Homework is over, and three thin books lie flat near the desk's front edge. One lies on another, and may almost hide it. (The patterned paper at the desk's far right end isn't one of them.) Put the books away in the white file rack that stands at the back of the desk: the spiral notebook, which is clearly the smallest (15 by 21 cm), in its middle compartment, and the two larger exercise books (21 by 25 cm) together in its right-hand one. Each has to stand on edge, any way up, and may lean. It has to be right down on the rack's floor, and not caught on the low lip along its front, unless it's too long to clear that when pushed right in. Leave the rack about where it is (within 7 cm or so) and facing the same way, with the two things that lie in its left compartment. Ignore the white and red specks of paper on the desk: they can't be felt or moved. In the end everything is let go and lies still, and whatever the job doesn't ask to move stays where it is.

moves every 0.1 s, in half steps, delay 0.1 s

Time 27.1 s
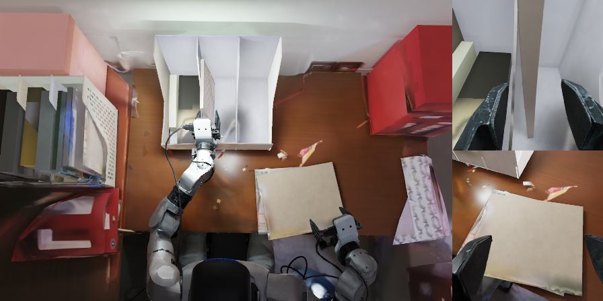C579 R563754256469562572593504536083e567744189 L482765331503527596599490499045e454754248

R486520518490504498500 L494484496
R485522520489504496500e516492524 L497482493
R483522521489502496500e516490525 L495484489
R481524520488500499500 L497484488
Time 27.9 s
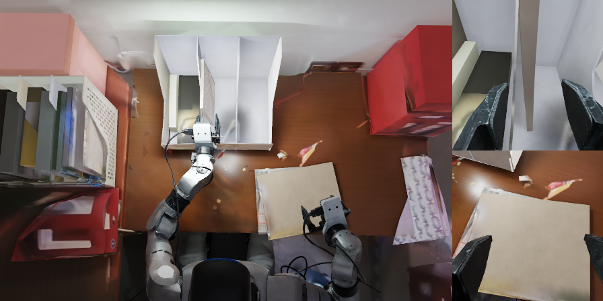C579 R559760264476571567595502531083e571744201 L482764327503527596599490500045e451755246

R484524518488504497500 L497484479
R481522520488502499500 L496484478
R479522521487500502500 L496484478
R482522522488502499500 L495484476
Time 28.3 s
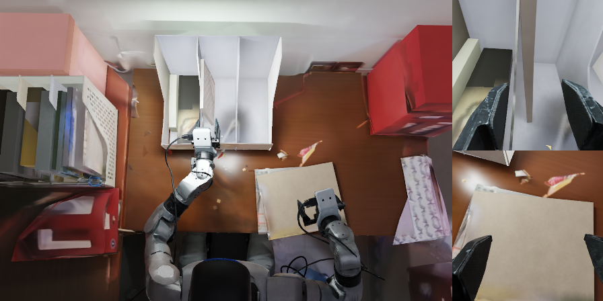C579 R557764268480575563596502528083e572743207 L482763323503527596599490500045e450757243

R483522521488502499500 L497484475
R481522520488502499500 L497484475
R488516512493500499500 L497486484
R486514513493500499500e510478513 L495486485
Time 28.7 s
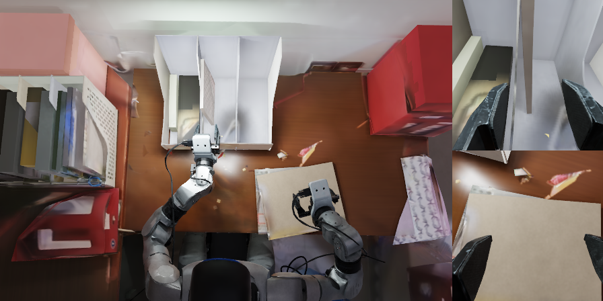C579 R555768272483579558596502526083e573741213 L482762319503526596599490499045e448758241

R489514519492502497500e512470516 L495488480
R483516526490504498500 L495488476
R479518526491504500500 L497486475
R483518524491502500500 L495486476
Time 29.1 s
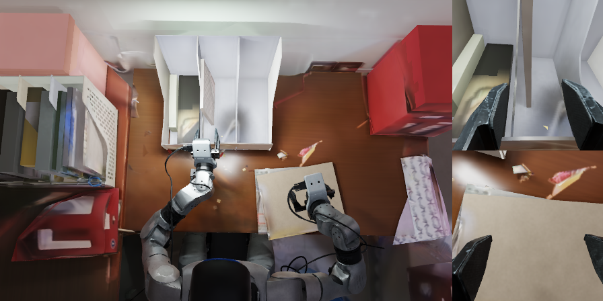C579 R553771276486583554597500525083e574738218 L482762314503526596599490499045e447759239

R484520523490502498500e503476530 L494488474
R485518525490504498500e504474531 L494488474
R488512517496504500500 L496490482
R485514516495502503500 L497490484
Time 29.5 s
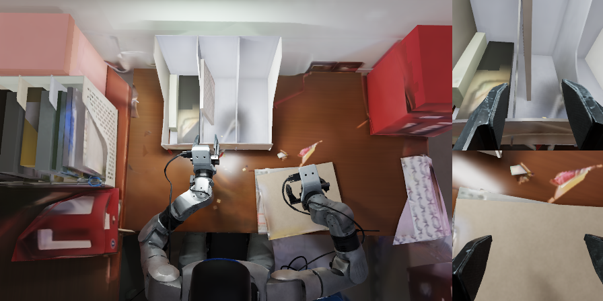C579 R551775279489586549597499523083e574736223 L482761311503526597599490499045e445760237

R488514521496502500500 L495490480
R488516526495502498500 L494490474
R491520524494502496500e490498531 L494490474
R492518526496502495500e490496531 L494490474
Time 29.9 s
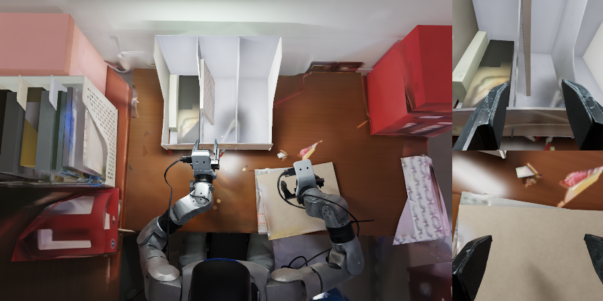C579 R549778282489588546597500522083e572737227 L482760307503526597599490499045e445761235

R493518528496504495500 L496490473
R491518528496504497500 L496490473
R493518528496504497500 L486490480
R497518526 L476492487
